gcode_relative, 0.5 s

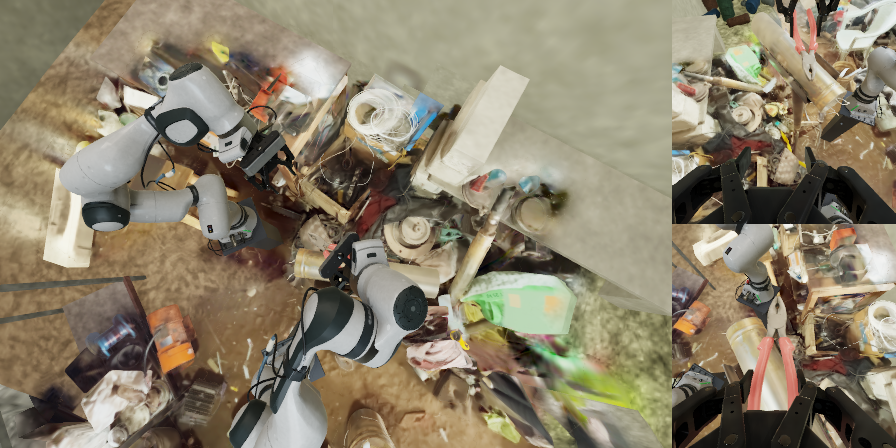R 363 -27 616, -18 34 -92, 89 45 -1, 59. L 303 247 622, 22 -56 -80, -92 -39 2, 72. Camera 346 -29 1394, 6 13 -99, 91 -41 0

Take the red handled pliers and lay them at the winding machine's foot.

T1 G91 G1 X-7.0 Y25.3 Z0.9 A0.0 B0.0 C0.0 S18.6
T2 G91 G1 X11.2 Y-54.7 Z18.1 A-3.8 B-1.6 C0.8 S71.8
